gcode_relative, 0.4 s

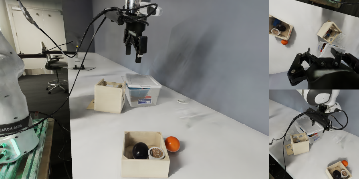R 471 -102 295, 5 25 -97, -8 97 25, 88. Camera 225 -662 366, 40 86 -32, 91 -41 3

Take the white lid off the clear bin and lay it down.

G91 G1 X9.7 Y28.4 Z-5.7 A-2.1 B-1.1 C4.4 S43.7
